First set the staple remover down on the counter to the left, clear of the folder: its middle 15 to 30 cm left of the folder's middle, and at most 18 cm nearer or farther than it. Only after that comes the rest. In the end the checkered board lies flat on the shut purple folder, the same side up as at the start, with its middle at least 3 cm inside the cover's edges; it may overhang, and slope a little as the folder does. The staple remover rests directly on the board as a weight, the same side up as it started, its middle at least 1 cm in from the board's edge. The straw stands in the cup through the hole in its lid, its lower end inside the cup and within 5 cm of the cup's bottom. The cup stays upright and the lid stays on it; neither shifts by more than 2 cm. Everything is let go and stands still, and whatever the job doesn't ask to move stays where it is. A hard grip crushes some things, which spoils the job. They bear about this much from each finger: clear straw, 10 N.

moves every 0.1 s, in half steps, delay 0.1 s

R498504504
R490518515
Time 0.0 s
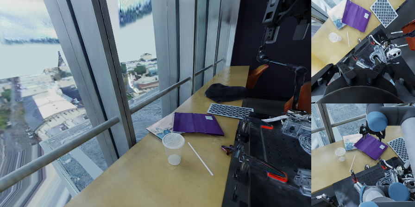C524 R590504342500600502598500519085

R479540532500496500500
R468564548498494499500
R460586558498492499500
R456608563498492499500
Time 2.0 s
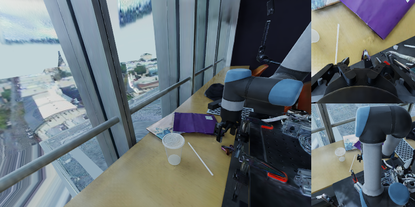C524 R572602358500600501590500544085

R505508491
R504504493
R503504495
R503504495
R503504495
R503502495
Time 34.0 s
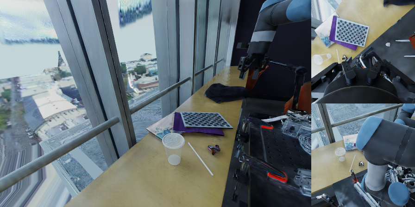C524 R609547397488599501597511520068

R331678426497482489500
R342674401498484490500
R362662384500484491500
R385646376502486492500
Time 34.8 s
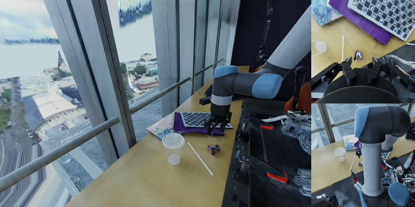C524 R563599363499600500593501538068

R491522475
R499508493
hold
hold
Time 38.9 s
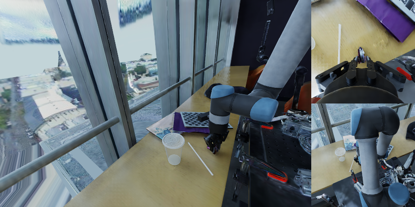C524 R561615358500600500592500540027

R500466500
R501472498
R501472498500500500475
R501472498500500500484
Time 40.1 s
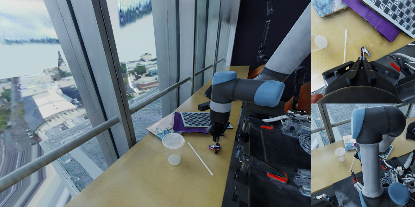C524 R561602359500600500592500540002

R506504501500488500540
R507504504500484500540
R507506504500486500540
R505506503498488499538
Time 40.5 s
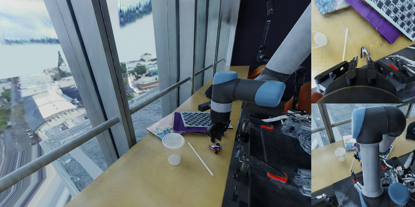C524 R561602359500600500589500546036

R505506503498490499526
R505506503498492499513
R505506503500492500500
R506506501500492500500
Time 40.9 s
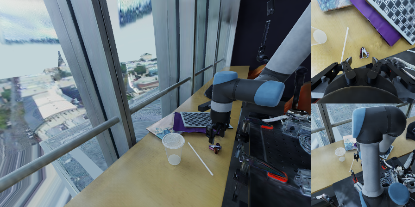C524 R562602360500600500586500551068

R506506501500490500500
R506506501498490499500
R505508503498490499500
R505508503498492499500
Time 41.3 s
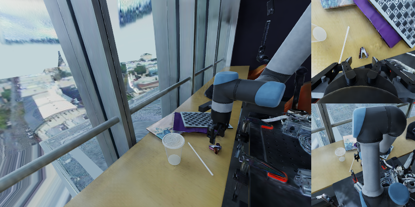C524 R563603360500600500582500557068

R505506503500490500500
R505506503500490500500
R506506501500492500500
R504504502
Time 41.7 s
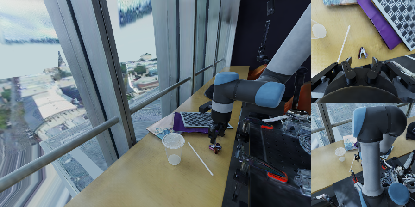C524 R563603361500600500579500561068

hold
hold
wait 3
R501514498
R501526498
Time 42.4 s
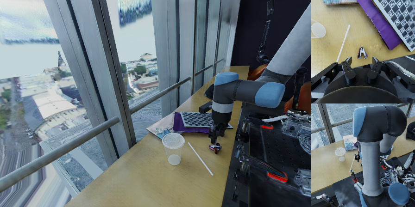C524 R564604361500600500578500562068

R501534498
R501534498
R501534498500498500500
R500530500
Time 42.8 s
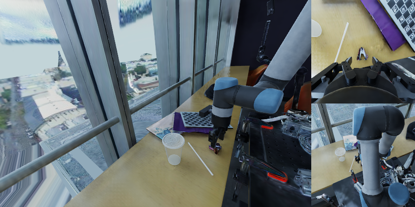C524 R564609360500600500578500562068

R500530500
R499530502
R500534500
R499524502
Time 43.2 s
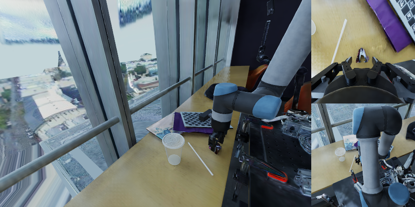C524 R564615360500600500578500563068

R500514500
R499508502
R499506502500498500488
R500504500500498500488
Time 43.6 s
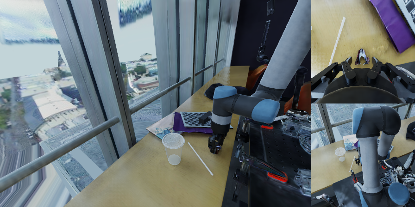C524 R564617360500600500578500563068

R500500500500500500489
hold
hold
hold
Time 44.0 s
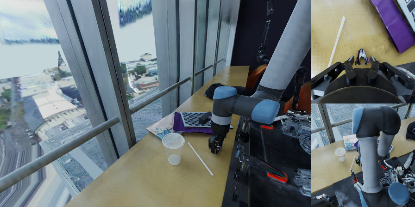C524 R564618360500600500578500563056

hold
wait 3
R500496500500500500478
R500492500500500500478
R499492502500500500460
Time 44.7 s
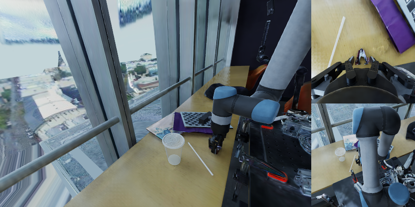C524 R564617360500600500578500563046

R500496500500500500462
R500498500500500500467
R500498500500500500473
R500498500500500500473
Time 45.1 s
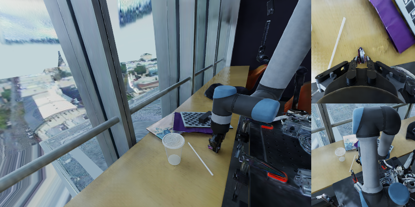C524 R564617360500600500578500563027

R500498500500500500473
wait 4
R500488500
R500476500
R500466500
R500466500
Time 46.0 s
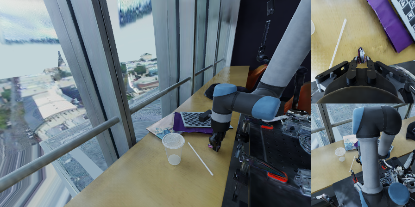C524 R564614360500600500578500563027

R500466500
R500472500
R501472498
R501470498
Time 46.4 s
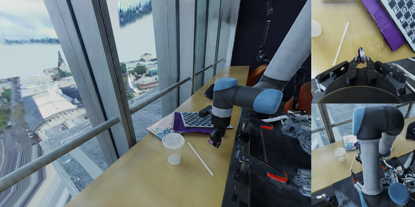C524 R564608361500600500578500563027

R501466498
R500466500
R500480500
R500490500
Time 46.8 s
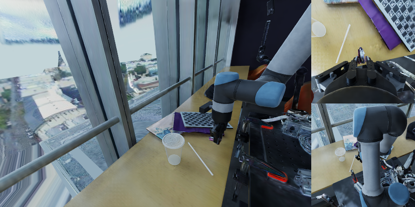C524 R564603360500600500578500563027

hold
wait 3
R495502527
R483502597497500505490
R476504691497500510490
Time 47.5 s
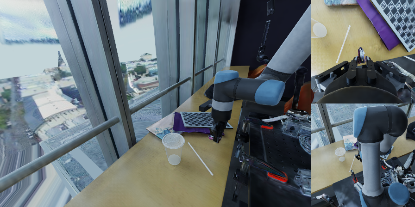C524 R563602363500600500578500563027

R486502762497500514490
R511500784499500515490
R531496754500500513490
R534498676500500509490
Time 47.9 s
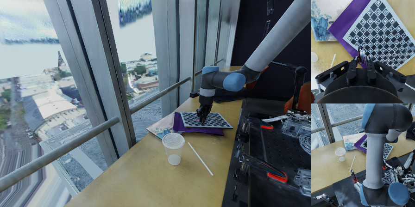C524 R562602407491600499577507563027

R521502581
R506504519
R499504497
R498504499
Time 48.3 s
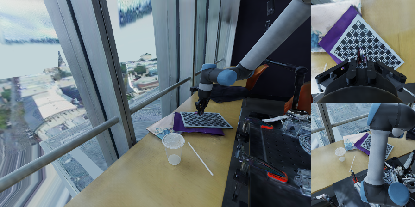C524 R566601423489599499577509563027

R498504499
R498504499
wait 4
R498512499
R496524498503500499490
R496534498
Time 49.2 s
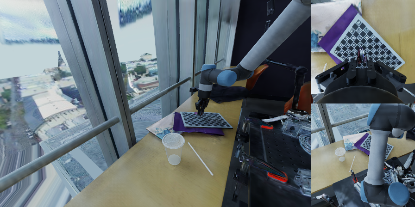C524 R565603423489599499577510563027

R496526498504500497490
R498518499
R498512499
R500512500
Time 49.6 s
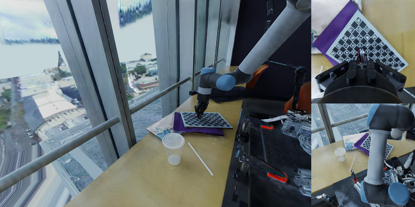C524 R565607423490599500577508563027

R500512500
R500510500
R500508500
R500506500
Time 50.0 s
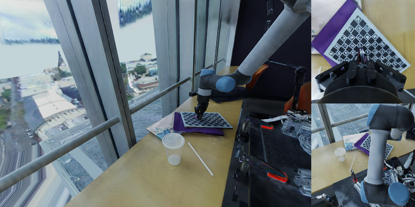C524 R565609423490599500577508563027

R500504500
R500502500500500500540
R499500502500500500540
R499500502500500500540
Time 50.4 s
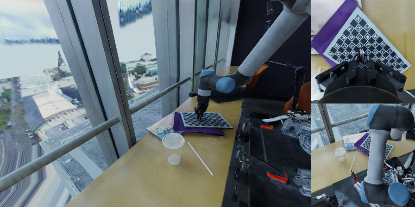C524 R565609423490599500577508563032

R500500500500500500531
R501502498500500500519
R501500498500500500505
R500500500
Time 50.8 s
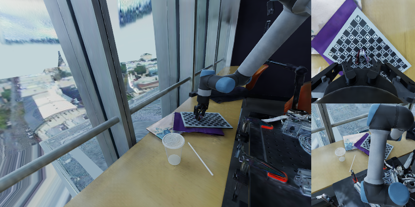C524 R564609423490599500577508563068

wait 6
R502488501
R503476499
R504466500
R504464500
R505464503
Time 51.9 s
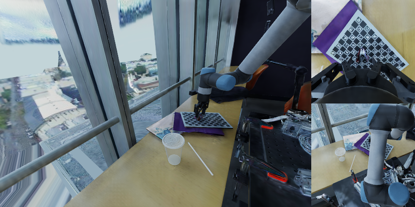C524 R565606423490599500577508563068

R505464503
R505464503
R505464503500500500460
R506462501500500500460
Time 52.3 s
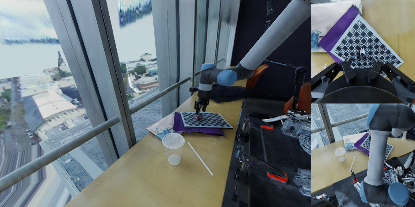C524 R565600423490599500577508563067

R505464503500500500460
R505462503500500500471
R505464503500500500487
R505466503502500501495
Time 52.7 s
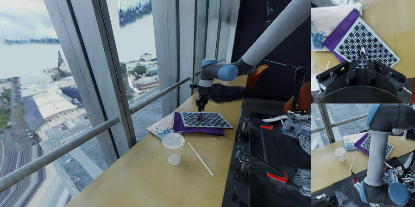C524 R566594423490600499577508563023

R503478504
R503490504
R500496504
R501496503
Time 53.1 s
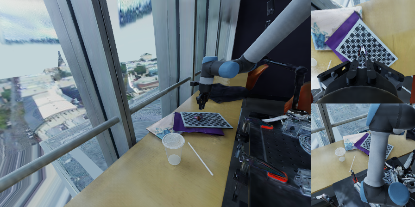C524 R566591423490599500577508563020

R501496503
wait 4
R498500499
R496500498498496499500
R494502494498490499500
R489506490498482499500
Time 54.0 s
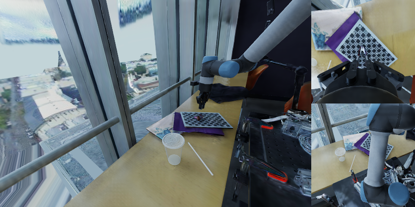C524 R566591423490599500576508564020

R485510485496474498500
R481514481494468499500
R478516477494462499500
R478518473493458501500
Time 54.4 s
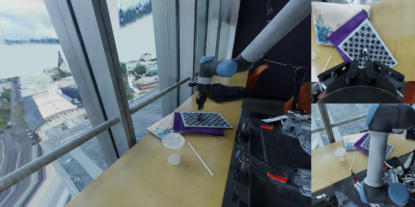C524 R564591421491599496565509575020

R476518469493454501500
R474518468492450503500
R471520464492444503500
R470520464489440503500
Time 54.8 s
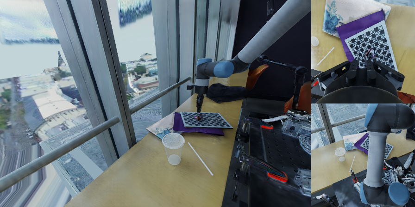C524 R560593416491599490541513590020

R470520459489438503500
R468520458488438505500
R470520455489436508500
R468520454486434509500
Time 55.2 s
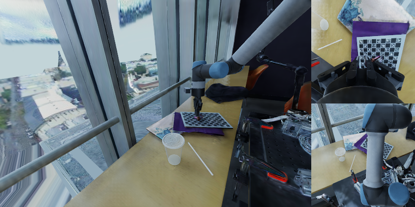C524 R554596409494598481504519598020

R469520452485432510500
R469518452485432510500
R470518450486432513500
R470516450485432515500
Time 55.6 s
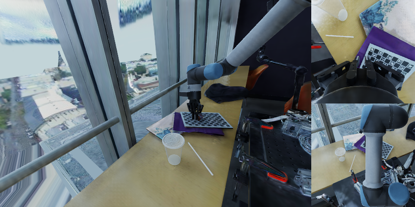C524 R549598402498596472462525589020

R471516448484432517500
R473516449483434516500
R474514450483436518500
R476514451483438518500
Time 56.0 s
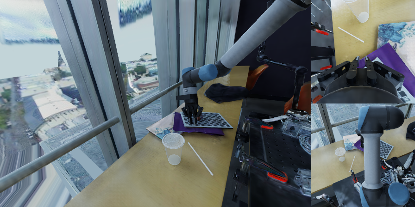C524 R544600393502593463427527563020

R478512452483440518500
R478512452482442517500
R479510455483444518500
R482510457483448518500
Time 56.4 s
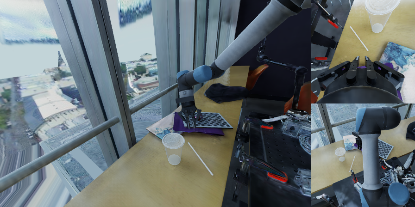C524 R540601385506589455407521529020

R484510458483452518500
R487508461484458517500
R487508464485460515500
R488508467488466514500
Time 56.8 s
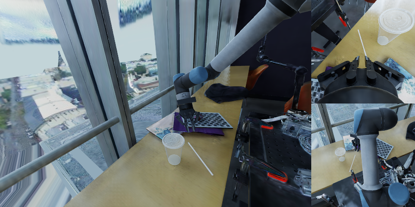C524 R537601379510585449401511499020

R488508471488470514500
R491506475490476511500
R495506479491478509500
R498508483493484505500
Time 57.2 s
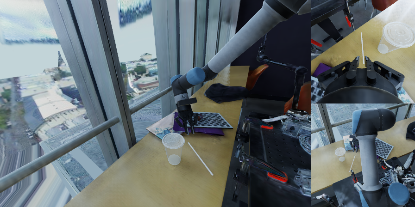C524 R535601374513583446402503481020

R499508488495490504500
R499508493
R500506496
R500506496
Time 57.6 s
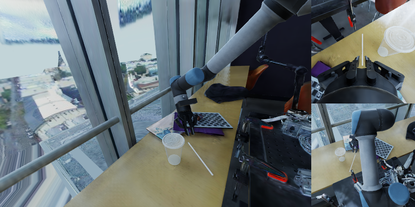C524 R535601373514582445403500476020

R500506496
R499504497
hold
hold
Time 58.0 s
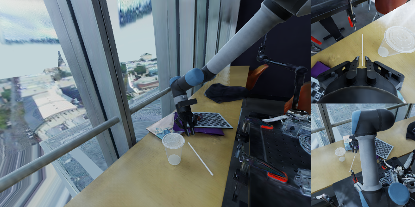C524 R535602373514582445403500475020

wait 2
R502510492
R504518484
R505526478
R505526478
R505528478
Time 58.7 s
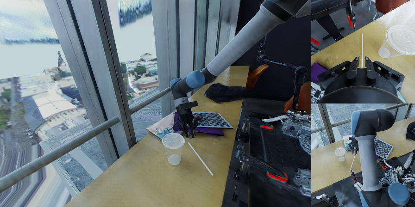C524 R535605370514582445403500475020

R506524480
R506524480
R506526480
R505528478
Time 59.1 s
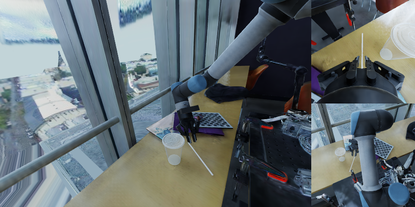C524 R536609367514582445403500475020

R505528478
R506528476
R506526480
R507522483
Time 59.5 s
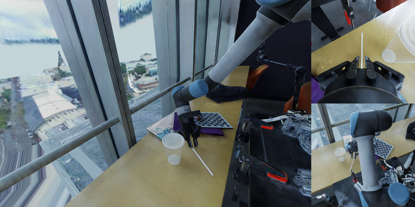C524 R537614363514582445403500475020

R505518487
R504514488
R501512494
R502508496
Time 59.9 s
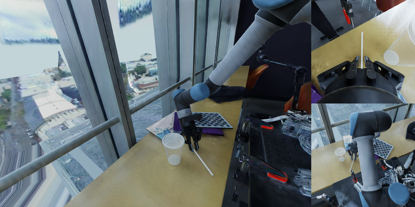C524 R537617362514582445403500475020

R501506498
R501504498500500500488
R501504498498500499488
R503502499500500500489
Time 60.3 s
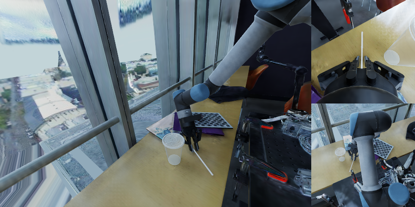C524 R537617361514582445403500475014

R504500497
R505502498
R503496499
hold
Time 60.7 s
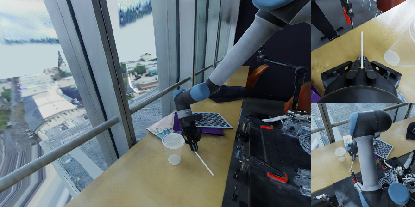C524 R538617361514582445403500475008

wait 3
R502494501
R502492501
R500482509
R497476514
R496468520
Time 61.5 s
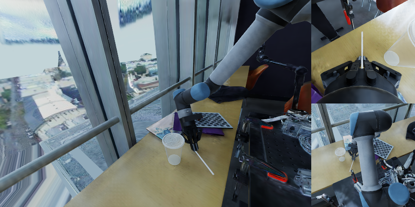C524 R538616362514582444403500475008

R493468521
R494468524
R494468524
R495476518
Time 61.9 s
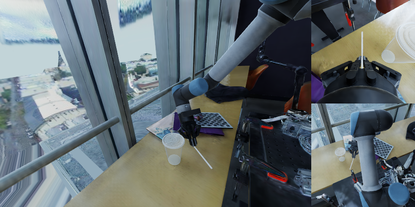C524 R537611365514582444403500475008

R496486512
R497494505
R500496504
R498496504
R498496504
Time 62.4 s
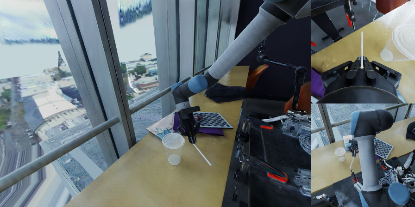C524 R537609366514582444403500475008

hold
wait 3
R497492501499498502500
R488472501497492510500
R475444500495484522500
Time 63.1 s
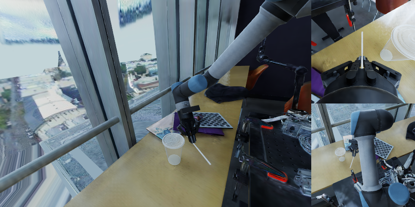C524 R536608366514582444403499474008

R464414499492476536500
R456390497490470545500
R454374496491466552500
R454366494493466553500
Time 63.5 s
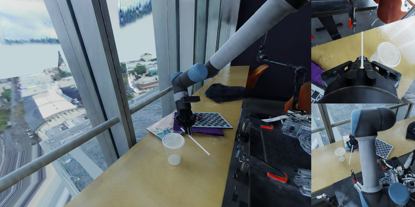C524 R530592366504581442411477461008

R457366491496466554500
R463372489498468551500
R469388490498472546500
R477410492499478536500
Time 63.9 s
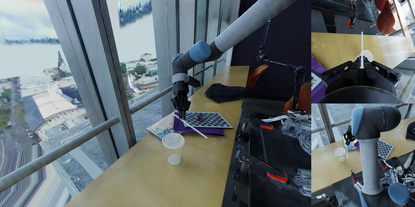C524 R523569364491579439433450445008

R485442494499488522500
R495474497502494510500
R498494499
hold
